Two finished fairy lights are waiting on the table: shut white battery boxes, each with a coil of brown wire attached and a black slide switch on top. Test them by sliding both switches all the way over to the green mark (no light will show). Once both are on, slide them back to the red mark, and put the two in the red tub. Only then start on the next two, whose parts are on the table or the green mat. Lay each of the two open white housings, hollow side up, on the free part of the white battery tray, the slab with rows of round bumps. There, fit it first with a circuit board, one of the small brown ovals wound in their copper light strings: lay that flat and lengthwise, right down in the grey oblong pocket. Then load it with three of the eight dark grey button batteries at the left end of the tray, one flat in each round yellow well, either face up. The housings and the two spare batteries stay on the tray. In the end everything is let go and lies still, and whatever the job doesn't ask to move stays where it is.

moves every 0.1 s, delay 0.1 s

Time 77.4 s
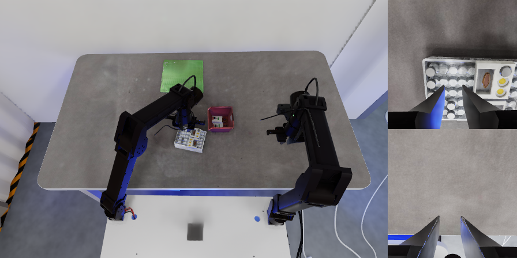C561 R579707350500600500600500499023 L480731378498600498598501479020

L490499502502502499500
L497498501
L501498502
L501497501
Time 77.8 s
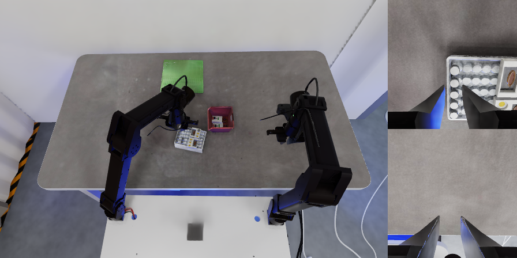C561 R579707350500600500600500499023 L475731378499600498598501478020

L501497501
L501497501
L500498501
hold
hold
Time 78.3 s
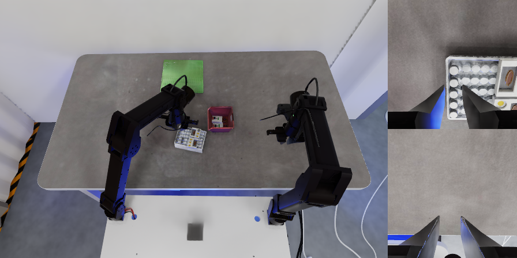C561 R579707350500600500600500499023 L475731378499600499597501478020

hold
L500504501
L501508501
L501511500
L500512500
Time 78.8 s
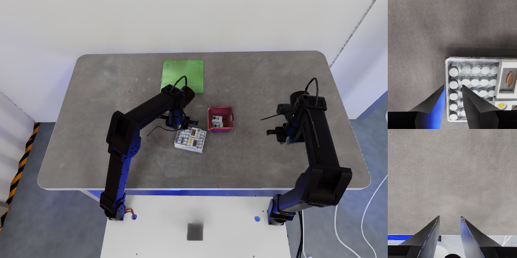C561 R579707350500600500600500499023 L475732379499600500597501477020

L500510500
L500508500
L500504500500500500488
L500501500499500500488
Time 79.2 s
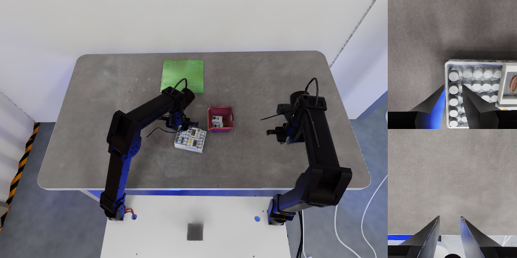C561 R579707350500600500600500499023 L475734379499600500597501477017

L500500500499500500493
hold
L499503499
L500503499
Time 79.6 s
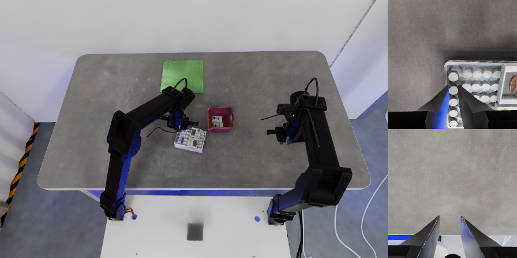C561 R579707350500600500600500499023 L475734379500600500597500477010

L500503499
L500502499
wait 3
L500495500
L500490500
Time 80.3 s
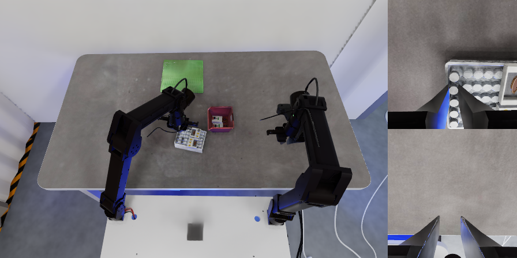C561 R579707350500600500600500499023 L475734379499600500597501477010

L505486499
L510484498
L528489495
L542496492
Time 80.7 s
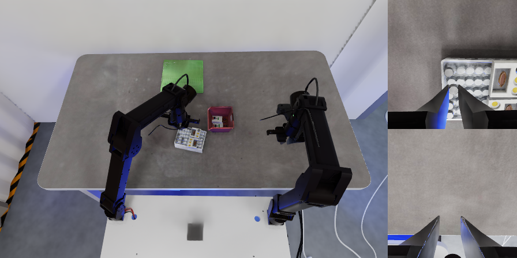C561 R579707350500600500600500499023 L478729379500600500597500477010

L545502490
L539502491
L523505495
L513509497
